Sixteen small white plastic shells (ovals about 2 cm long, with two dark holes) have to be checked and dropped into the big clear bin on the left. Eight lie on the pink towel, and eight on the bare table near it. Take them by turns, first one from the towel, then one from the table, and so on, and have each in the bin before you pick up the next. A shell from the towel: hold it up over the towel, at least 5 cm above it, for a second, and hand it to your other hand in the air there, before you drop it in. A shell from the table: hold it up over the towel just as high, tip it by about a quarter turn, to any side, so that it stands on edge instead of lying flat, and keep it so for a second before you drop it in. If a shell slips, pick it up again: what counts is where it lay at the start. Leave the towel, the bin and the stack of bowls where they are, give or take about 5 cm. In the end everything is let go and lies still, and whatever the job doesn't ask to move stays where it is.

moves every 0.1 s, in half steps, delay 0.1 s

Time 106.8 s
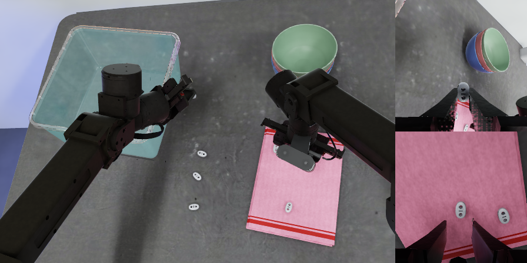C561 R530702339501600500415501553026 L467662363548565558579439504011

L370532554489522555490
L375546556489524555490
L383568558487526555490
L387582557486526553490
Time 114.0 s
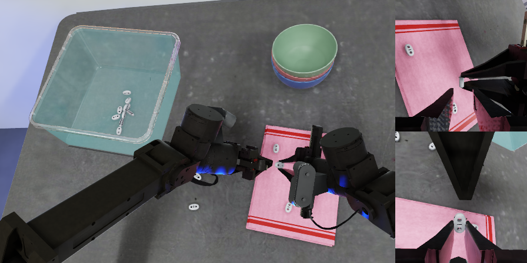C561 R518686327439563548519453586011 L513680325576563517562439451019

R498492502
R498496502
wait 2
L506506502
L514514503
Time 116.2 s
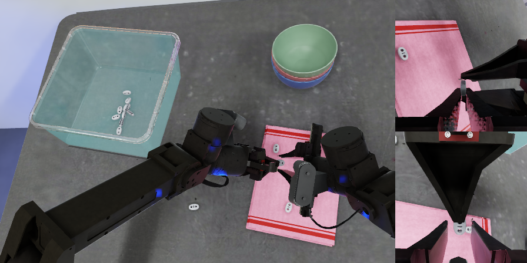C561 R518685328439562549519452585025 L517684326576562518562439451005

hold
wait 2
L484490503
L468480504500498502495
R512494491500498496500 L431464521502494510495
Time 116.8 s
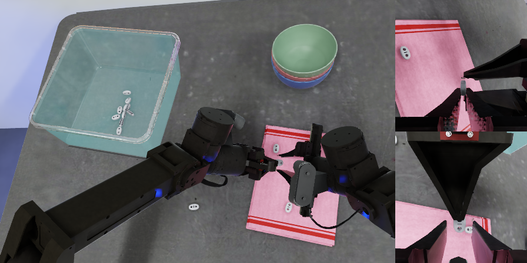C561 R518685328439562549519452585025 L514683327575563519563439452005

R521488483500494492500 L406454538505492516495
R533502468497472474500 L385454558507488522495
R536522458496452456500 L379460564507488524495
R541542446495434446500 L375462566509486526495
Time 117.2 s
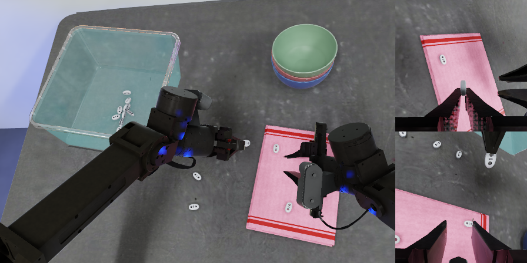C561 R523685323442572538494450586025 L492673340564571529575450457005

R545554440495426442500 L375460568509484526495
R547556440495422440500 L377464570509484528495
R547554440497420438500 L379470570507486528495
R538542450495422434500 L377482572503488528495
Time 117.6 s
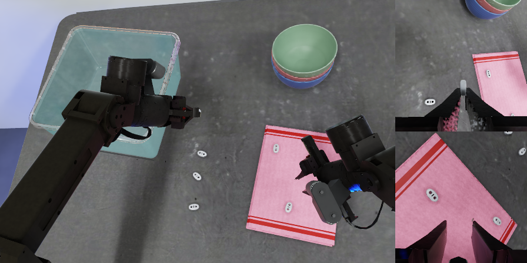C561 R529693316457589516446461574025 L472666353550577540585463463005

R524532459491426430500 L377492574501488528495
R515524469491440436500 L379518576495488530495
R517524473489450442500 L383536576491490530495
R517526479492468460500 L393562573489492531495
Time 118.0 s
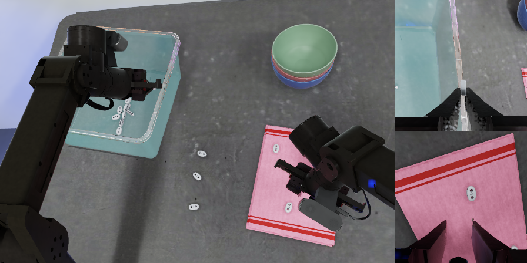C561 R530698311493600502410492543025 L446669372529585543594481472005

R515528485493482476500 L399578569487494529495
R514518489495492488500 L413596564487496527495
R512510489496496492500 L421606560487496525495
R510504492496498494500 L442608551491498520495
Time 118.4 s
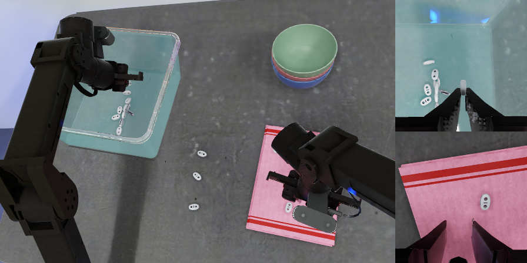C561 R531700311499600501408498539025 L431685383515591538597494477005

R510504490496500496500 L458606546495498514495
R510502490496500496500 L480576533498500508495
R510502490496500496500 L493550522
R510502490496500496500 L501518512502502502517
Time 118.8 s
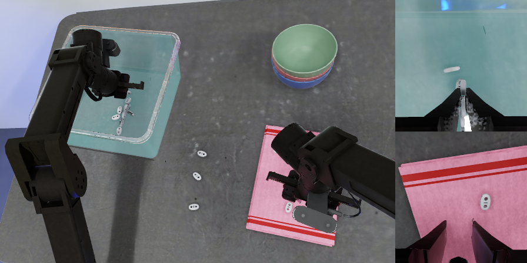C561 R531700311499600501408498539025 L426701390508593536598500478006

R508502490496500496500 L502510506500502500517
R508502490496498496500 L502490494498502500517
R508502492496500496500 L503472486498504500506
R508502492 L518434465500518504500
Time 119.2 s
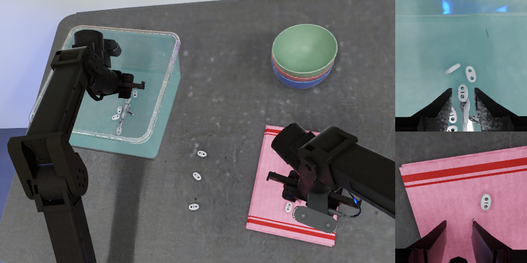C561 R531700311499600501408498539025 L426700389508593535597500477024

R508502492 L532400452502532510500
R508502492 L559386441507552514500
R508502492 L575396434507564516500
R506502494 L587408428505572518500
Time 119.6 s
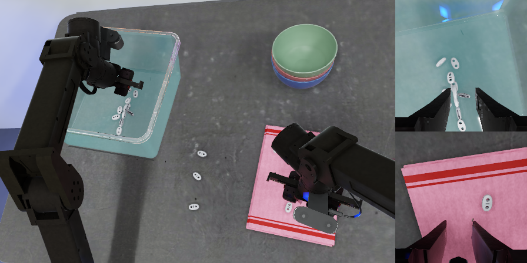C561 R531700310499600501408499539025 L435680381511592538587510452025

R506502494 L593414428505574516500
R506502494 L598434423503578516500
R504502496 L602452419501580516500
R504502498 L598502419493584520500
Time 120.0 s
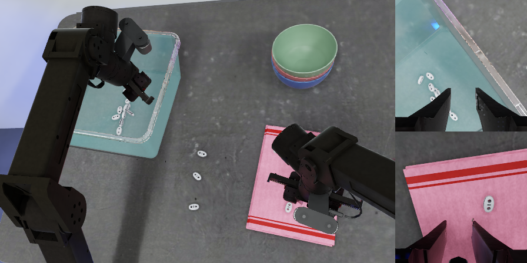C561 R532700310500600500408500539025 L453667368518592535554520418025

R504502498 L592542422485584523500
R502502498 L577582428479582527500
R502502496 L565602437477578531500
R502502498 L549618444476574533500
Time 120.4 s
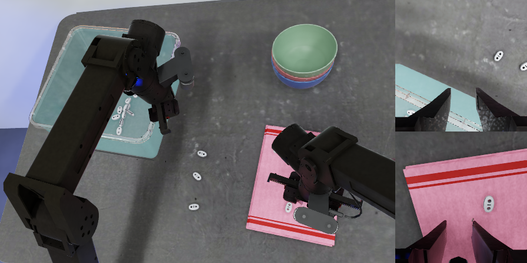C561 R532700310500600500408500539025 L470682354513598513497514401025

R504502498 L542620448477572531500
R504502498 L526604461483556525500
R502502498 L517590471487542519500
R502502496 L505562484492524510500
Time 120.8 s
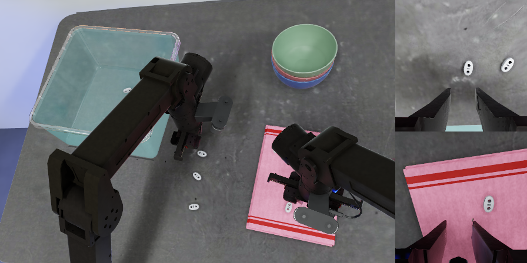C561 R532700310500600500408500539025 L475699348501600502466502406025

R504502496 L501544488494514504500
R504502498 L500518492496506500500
L500508492
L500504490
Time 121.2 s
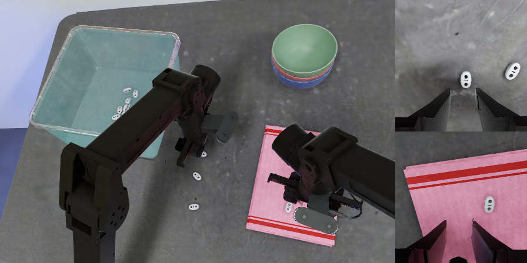C561 R532701310500600500408500539025 L475705348500600502461502408025

L500502490
L500502490
L500500490
L500500490
L500502490
L500502490
L500502490
L500500490
L500500490
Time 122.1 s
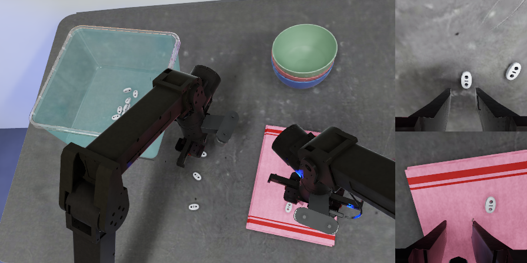C561 R532701310500600500408500539025 L475705347500600502461501408025

L500500490
L500502492
L500502492
L500500492
L500500492
L500502492
L500502492
L500500492
L500502492
L500502492
L500502492
L500502492
L500502492
L500502492
L502500492
L500512492
L500524492
L502534494
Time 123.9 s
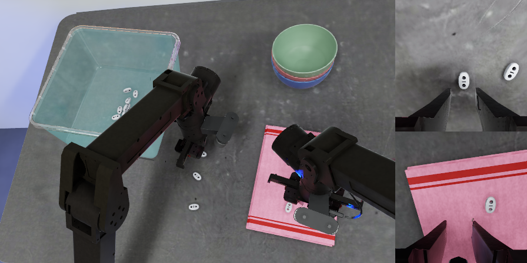C561 R532701310500600500408500539025 L475707346499600500461500408025

L502536496
L502528496
L504518498
L504508498498500498475
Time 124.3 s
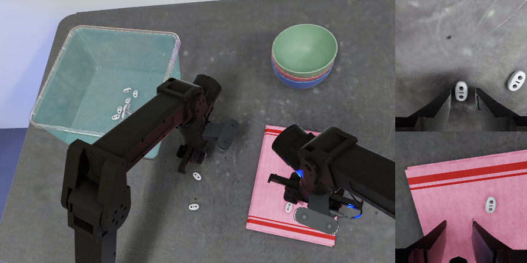C561 R532701310500600500408500539025 L475712346499600501461500408019

L502504496498500498475
L502502494498500498488
L502502496498500498489
L510484494496496492489
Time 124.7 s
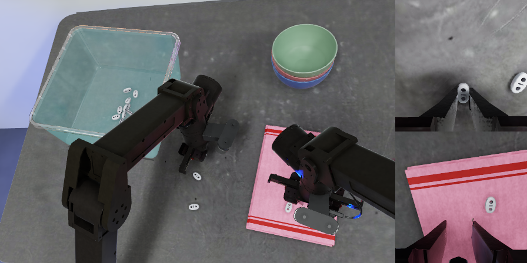C561 R532701310500600500408500539025 L475712346500600500461500408011

L516466491495492484489
L547446484492478454490
L575436480489464428490
L597430485486456409490
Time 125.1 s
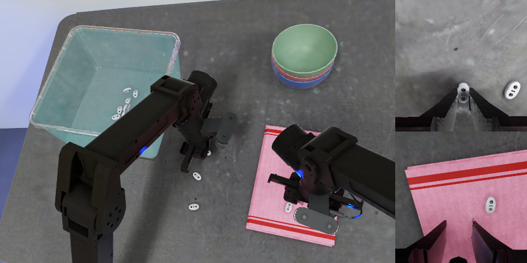C561 R532701310500600500408500539025 L482705344523597498472504404011

L606430491483454403490
L606424495483458403490
L604418497481460403490
L596418497480468411490
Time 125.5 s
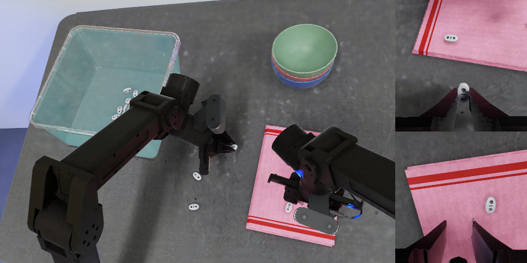C561 R532701310500600500408500539025 L500694342573568502502501400011

L588420500480474417490
L578424500481482427490
L570426503481486433490
L556434503485492443490
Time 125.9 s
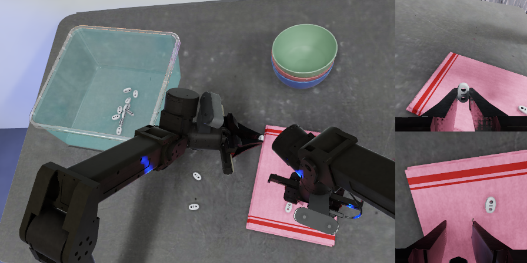C561 R532701310500600500408500539025 L514683341595530508513484402011

L546446500486496451490
L528458501490498466490
L518468499493500476490
L508482502495500488490
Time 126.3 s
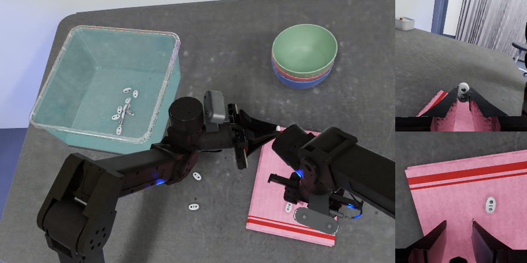C561 R532701310500600500408500539025 L520676341599508509510475404011

L504492500
L502494500
L502496500
L500496500
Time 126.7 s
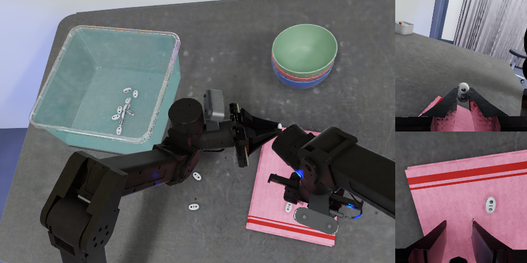C561 R532701310500600500408501539025 L520676341599507508510473404011

L500496498
L500496498
L500496500
L502494500
L502494500
L500496500
L500496500
L500496500
L500496500
L500496500
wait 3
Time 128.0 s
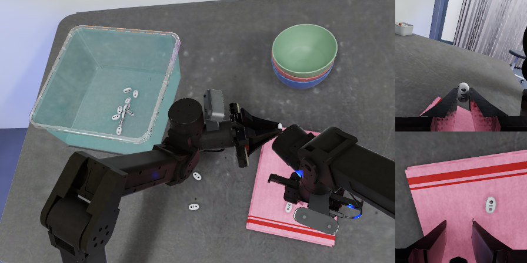C561 R532701310500600500408501539025 L520676341599506508510473404011

R488500503 L484494509498494504490
R478500505 L471490515496490510490
R459502512 L430480537493478522490
R449504514 L400478553490470533490
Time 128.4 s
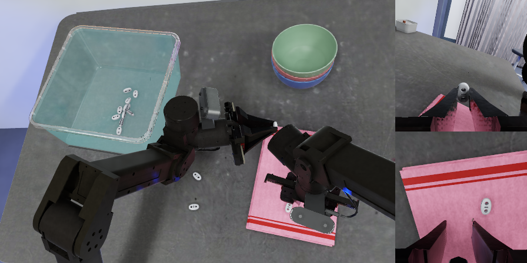C561 R528701311501600499407501538025 L515674344598512513516471406011

R458506510 L377476564486462539490
R472504507 L369482562482460541490
R486500505 L363484561480460541490
R494498502 L359482559478460541490
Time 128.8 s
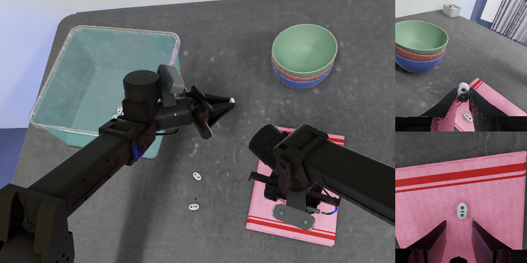C561 R522702312501600499408501538025 L491667358586536536547470417011

L357486557476460543490
L354490555476460541490
L355512557472460541490
L353532557468460542490
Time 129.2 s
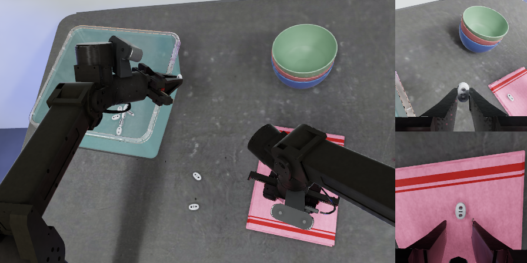C561 R522702312501600499408501538025 L463663371563560550574476437011

L360560555466462542490
L366578550464462542490
L384604546464464540490
L394616541466466540490
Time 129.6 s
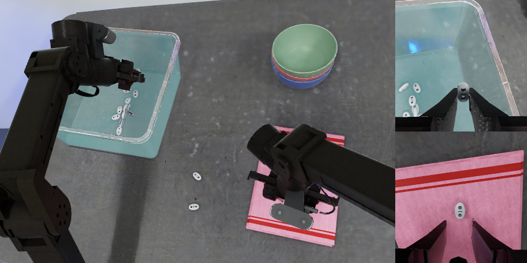C561 R522702312501600499408501539025 L439676383532583547591487461011

L418624536472472533490
L435622533477476527490
L465592526487486517490
L483560521494494508490
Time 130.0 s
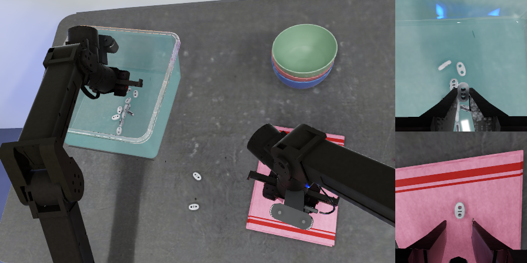C561 R522702312501600499408501539025 L426700389510593535597499477011

L495522512500498504514
L498506506500498502514
L500502502500498500511
hold
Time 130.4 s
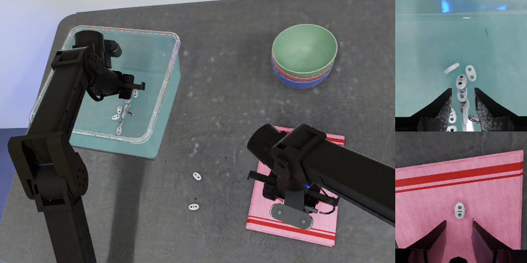C561 R522702312501600499408501539025 L426702390508593536597500477023

hold
hold
hold
hold
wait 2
